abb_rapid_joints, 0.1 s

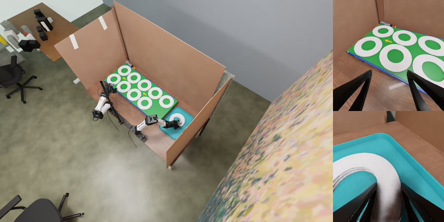R joints -40 127 68 19 -11 -7, 438 -577 29, 70 -37 -61, -47 -88 -1, 48. L joints 28 28 30 -36 1 0, 208 355 213, 75 37 -54, 44 -90 0, 72. Camera -278 -984 2001, 34 30 -89, 66 -75 0
T_ROB_R: MoveAbsJ [-39.9,127.2,68.1,18.9,-11.1,-7.4], vmax, fine, tool0;
T_ROB_R: g_MoveTo 48.3;
T_ROB_L: MoveAbsJ [28.0,27.6,30.5,-35.7,0.6,0.4], vmax, fine, tool0;
T_ROB_L: g_MoveTo 71.8;

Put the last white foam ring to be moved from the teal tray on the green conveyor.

T_ROB_R: MoveAbsJ [-39.9,125.8,66.7,20.8,-11.1,-7.4], vmax, fine, tool0;
T_ROB_R: g_MoveTo 43.9;
T_ROB_L: g_MoveTo 72.0;
